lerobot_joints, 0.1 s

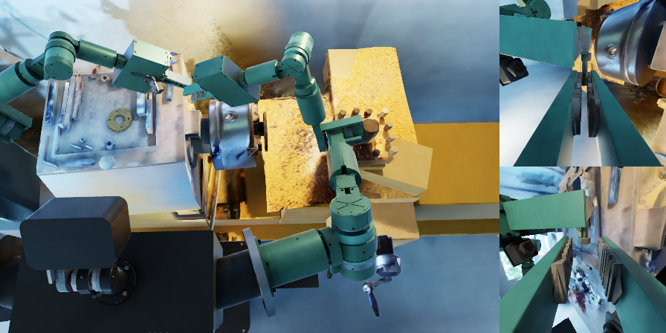R joints -45 70 84 -111 72 101 68, 419 -89 455, 13 81 -58, -5 -58 -82, 22. L joints 5 81 -28 -74 -89 60 105, 453 -71 452, 0 -82 -58, 1 58 -82, 6. Camera -82 -213 1308, 33 -2 -94, -3 -100 1
{"right_j1.pos": -45.2, "right_j2.pos": 70.5, "right_j3.pos": 84.4, "right_j4.pos": -111.0, "right_j5.pos": 72.2, "right_j6.pos": 100.7, "right_j7.pos": 68.4, "right_grip.pos": 28, "left_j1.pos": 5.3, "left_j2.pos": 81.0, "left_j3.pos": -28.3, "left_j4.pos": -73.9, "left_j5.pos": -89.5, "left_j6.pos": 60.3, "left_j7.pos": 104.8, "left_grip.pos": 7}

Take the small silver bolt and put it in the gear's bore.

{"right_j1.pos": -43.2, "right_j2.pos": 66.7, "right_j3.pos": 85.7, "right_j4.pos": -110.4, "right_j5.pos": 76.4, "right_j6.pos": 103.9, "right_j7.pos": 64.0, "right_grip.pos": 27, "left_j1.pos": 4.9, "left_j2.pos": 80.2, "left_j3.pos": -28.5, "left_j4.pos": -74.7, "left_j5.pos": -89.7, "left_j6.pos": 61.6, "left_j7.pos": 103.7, "left_grip.pos": 0}
